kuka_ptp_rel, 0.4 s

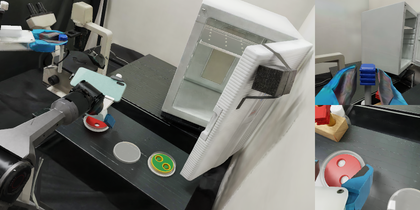R joints 6 64 -55 14 45 120, 347 -203 184, 66 16 -74, 22 -97 -1, 90. L joints -33 64 -48 -6 -17 145, 382 2 390, 79 -60 11, -60 -80 0, 24. Camera -268 -525 775, 81 18 -56, 39 -87 29

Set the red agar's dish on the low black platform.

R: PTP_REL {A1 -0.07, A2 0.02, A3 2.62, A4 0.83, A5 -2.50, A6 -1.12}
R: GRIP(85.3)
L: GRIP(18.9)
